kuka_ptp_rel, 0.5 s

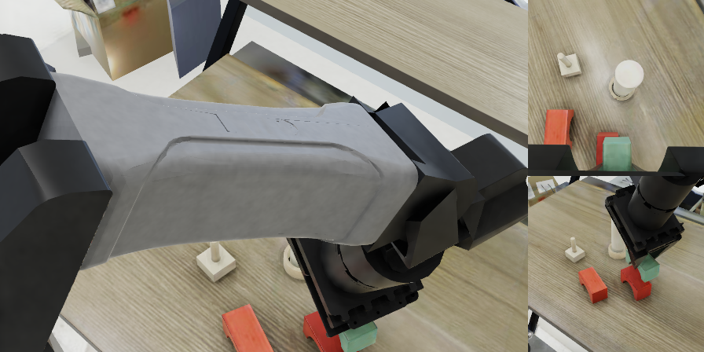R joints -20 87 57 -56 -28 -85, 263 -54 68, 23 42 -88, 91 -42 4, 27. Camera -18 -200 621, 49 42 -76, 65 -76 0

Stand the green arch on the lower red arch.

PTP_REL {A1 -0.06, A2 0.28, A3 -0.57, A4 0.99, A5 -0.10, A6 -0.03}
GRIP(16.5)
